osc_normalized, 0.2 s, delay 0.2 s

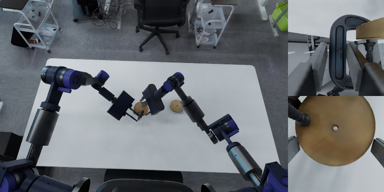R 487 18 112, 1 37 -93, 89 42 17, 89. L 414 62 113, -43 -78 -45, 84 -53 13, 23. Camera 17 15 1236, 44 1 -90, 5 -100 1

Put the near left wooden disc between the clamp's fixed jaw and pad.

[0.002, -0.016, 0.021, -0.001, 0.000, 0.005, -1.00, 0.003, 0.000, -0.003, 0.000, 0.000, 0.000, 1.00]
